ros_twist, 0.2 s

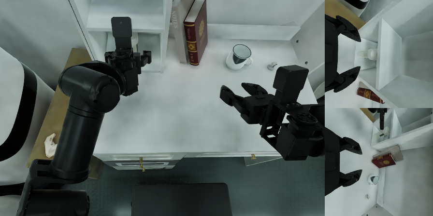R 439 -76 229, 81 11 -57, 14 -99 1, 61. L 605 256 183, 81 4 -59, 5 -100 0, 92. Camera 151 186 719, 40 -7 -91, -3 -100 6

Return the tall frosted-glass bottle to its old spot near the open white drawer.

right_twist: {linear: {x: 0.000, y: 0.000, z: 0.000}, angular: {x: 0.00, y: 0.00, z: 0.00}}
right_gripper: {position: 0.062}
left_twist: {linear: {x: 0.064, y: 0.005, z: -0.011}, angular: {x: 0.00, y: 0.00, z: 0.00}}
left_gripper: {position: 0.092}
